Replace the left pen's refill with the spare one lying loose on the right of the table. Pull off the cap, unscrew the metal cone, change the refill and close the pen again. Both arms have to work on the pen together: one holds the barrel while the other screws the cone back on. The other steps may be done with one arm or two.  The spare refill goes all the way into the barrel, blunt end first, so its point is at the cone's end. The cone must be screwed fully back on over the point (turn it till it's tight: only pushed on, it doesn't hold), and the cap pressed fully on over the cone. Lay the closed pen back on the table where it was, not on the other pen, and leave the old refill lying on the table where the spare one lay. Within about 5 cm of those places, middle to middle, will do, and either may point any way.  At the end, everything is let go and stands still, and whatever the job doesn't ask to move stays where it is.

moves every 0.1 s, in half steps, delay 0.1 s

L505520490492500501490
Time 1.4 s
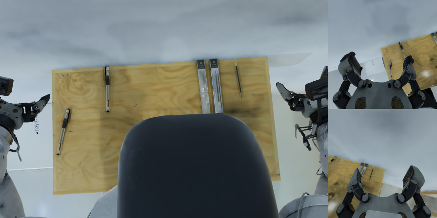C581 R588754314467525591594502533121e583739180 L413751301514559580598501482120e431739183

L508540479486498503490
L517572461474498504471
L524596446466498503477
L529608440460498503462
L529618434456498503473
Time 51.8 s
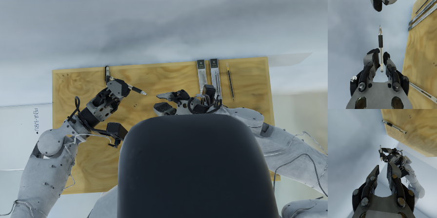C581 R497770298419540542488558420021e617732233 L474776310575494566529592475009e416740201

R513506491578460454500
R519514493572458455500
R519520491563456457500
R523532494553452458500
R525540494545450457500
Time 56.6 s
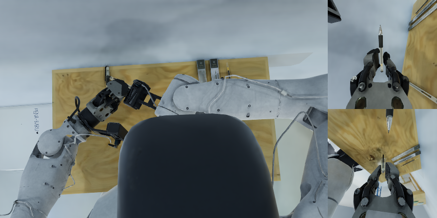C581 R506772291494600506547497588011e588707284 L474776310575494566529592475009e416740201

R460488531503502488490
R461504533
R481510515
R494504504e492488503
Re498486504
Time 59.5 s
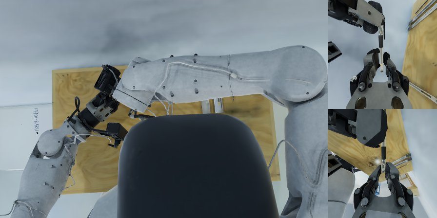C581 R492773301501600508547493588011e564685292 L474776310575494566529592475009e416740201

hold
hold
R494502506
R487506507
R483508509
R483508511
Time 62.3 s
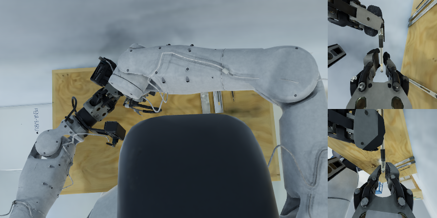C581 R488775302499600501550500587011e560683292 L472778311573496568529592475009e416740201

R500496502521490494490 L514490495
R489502507510494497490 L512492497
R481506511500500502490 L512492497
R479506512493504508490 L510492497
R479504508491504509490 L513490493
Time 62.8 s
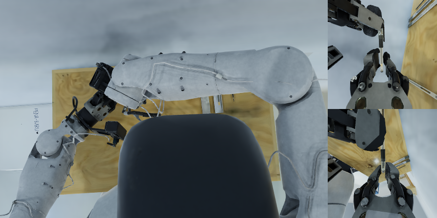C581 R488775303503600507546492588011e557681292 L472778311573496568528593475009e416740201

R483502507489506511490e506504500 L517488493
R483500507489508513490 L519488493502504496492
R485500507495504510490 L519486493502504496492
R485500507502502506490 L519486493502504496492
R485500507504500506490 L519486493502504496492
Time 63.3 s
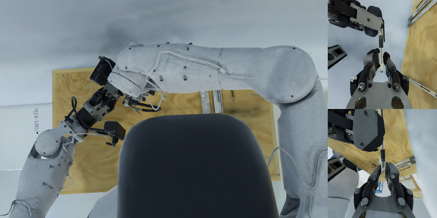C581 R488775303499600498550502587011e559683292 L471778311573497568528593475009e415740201

R485500507504500506490 L519486493502504496492
R485500507 L521486494502504496492
R485500507 L521486494504504496492
R485500507 L521486494504504496492
R485498507 L519486493502506496492
R485500507 L519486493502506496492
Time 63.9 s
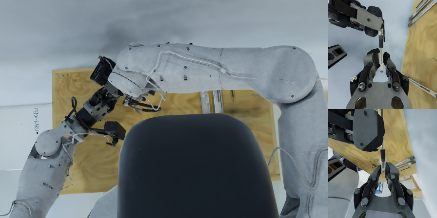C581 R488775303499600498550502586011e559683292 L471778311573496569528592475009e416740201

R485500507 L521486494504506496492
R485500507 L519486493504504498492
R487500507 L519486491502504498492
R487500507 L521486492502504496492
R485500507 L521486492504506496492
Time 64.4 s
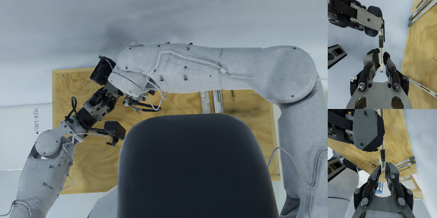C581 R488775303499600498550502586011e559683292 L471778311573497569528592474009e415740201

R485500507 L519486493504506496492
R496496502 L521488494502506496492
R504492496 L521488492502504496492
R510490495 L519488493
R510488495 L512490497
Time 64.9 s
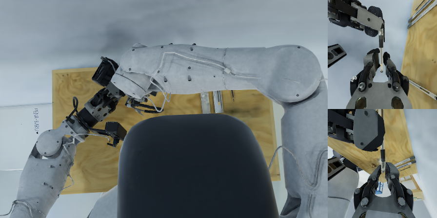C581 R489775302498600499550502586011e561682292 L473777311574496568529592475009e416740201

R504492496500500502524 L506492498
R500496500500500502524
R498498500500500500518
L494506502
R504476496 L494506502
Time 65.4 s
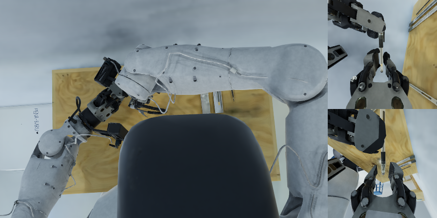C581 R490774302497600499550502586033e564681292 L475775310575493566530592476008e416740200

R512454495 L496506502
R531452488 L482510495488492499492
R550462482 L471512486476482494492
R580482472 L452520468461470491492
R599494465 L439526459449462488492
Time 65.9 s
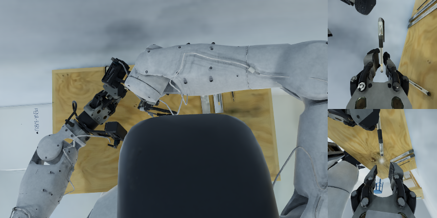C581 R498765298497600499550502587033e572675292 L470778309567501574535588467008e416738195

R586502470 L433528453443458486492
R566500477 L431526453441456486492
R533500488 L433524453441456486492
R510500497 L433522453443454486492
L431522455443454486492
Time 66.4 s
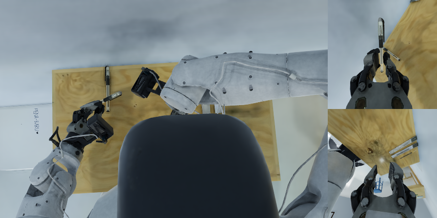C581 R514765293497600499550503586033e588673289 L452787297536539585563556447008e418729175

L431520455443454486492
L431520459443454486492
L431520461445454486492
L428518465445454486492
L430516467445454486492
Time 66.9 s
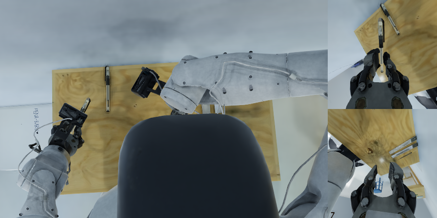C581 R514765293497600499550502586033e588673289 L434794283511579560590518460008e429730170

L440520477455462489492
L449526484465470491492
L467542489478482494492
L484552501492492497492
L496556498
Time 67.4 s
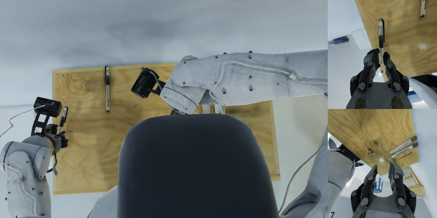C581 R514765293497600499550502586033e588673289 L423802277506594533598500482008e433738180

Re498490500 L500552498
Re498488500 L502534498
L502518500
L500506502500500500520
L500502502500500500520
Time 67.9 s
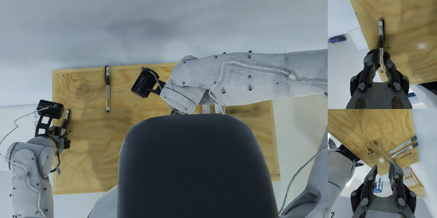C581 R514765293497600499550502586033e587672289 L422811277506594532599499483010e434739182

L500502500500500500516
hold
hold
hold
L500480498
L500462496
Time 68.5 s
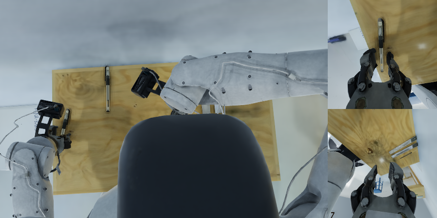C581 R514765293497600499550502586033e587672289 L422811277506595532599499483027e434739182

L500434494502500500505
L501416490502500502505
L498424494
L500442496
L498470496e477490492
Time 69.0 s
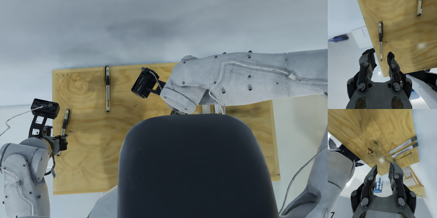C581 R514765293497600499550502586033e587672289 L423795275506594532599500483032e433738179

L498488500e476492494
hold
hold
hold
hold
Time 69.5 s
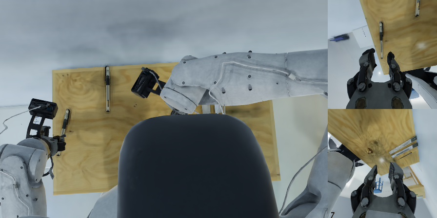C581 R514765293497600499550502586033e587672289 L422793274505594532599500484032e431737178

hold
hold
hold
hold
hold
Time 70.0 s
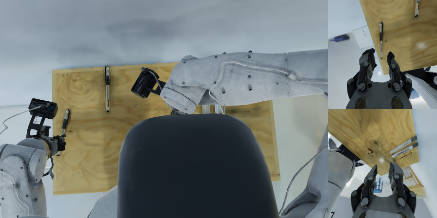C581 R514765293497600499550502586033e587672289 L423792274505594533599500483032e431736178

hold
hold
hold
hold
hold
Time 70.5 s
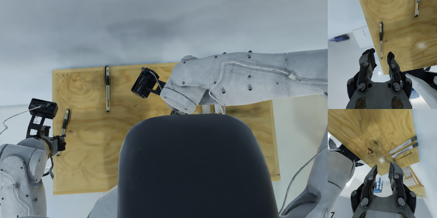C581 R514765293497600499550502586033e587672289 L423792274505594533599500483032e431736178

done
